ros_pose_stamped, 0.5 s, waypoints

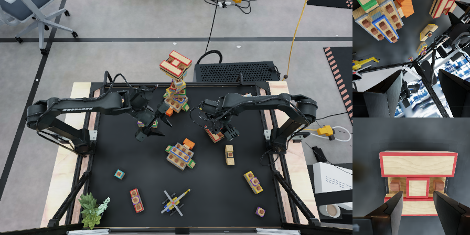R 85 -193 57, 0 0 -100, 86 51 0, 36. L 11 59 213, -31 -75 -59, 61 -63 47, 44. Camera -295 17 1010, 41 0 -91, 0 -100 0
right_pose: {position: {x: 0.0854, y: -0.1933, z: 0.0572}, orientation: {x: -0.495, y: -0.869, z: -0.002, w: 0.001}}
right_gripper: {position: 0.0365}
left_pose: {position: {x: 0.0110, y: 0.0593, z: 0.2128}, orientation: {x: 0.858, y: 0.241, z: -0.281, w: 0.355}}
left_gripper: {position: 0.0445}

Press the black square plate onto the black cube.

right_pose: {position: {x: 0.0850, y: -0.1926, z: 0.0339}, orientation: {x: -0.492, y: -0.870, z: 0.000, w: -0.001}}
right_gripper: {position: 0.0314}
left_pose: {position: {x: 0.0110, y: 0.0593, z: 0.2128}, orientation: {x: 0.858, y: 0.242, z: -0.281, w: 0.355}}
left_gripper: {position: 0.0452}
